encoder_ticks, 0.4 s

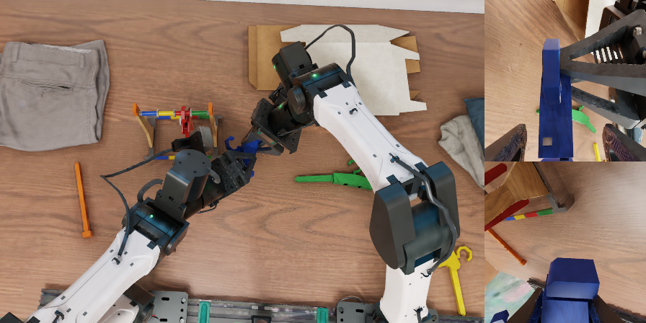R joints 29 121 98 -61 -38 49, 328 40 133, -20 58 -79, -38 -79 -48, 29. L joints -30 65 29 3 13 -65, 279 54 155, 60 -58 -55, 17 -58 80, 51. Camera 48 39 921, 29 2 -96, 6 -100 0
2375,3420,3167,1351,1616,2607,29,1712,2792,2374,2081,2199,1311,51

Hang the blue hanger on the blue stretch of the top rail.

2375,3417,3167,1351,1616,2607,12,1698,2846,2379,2121,2186,1299,52
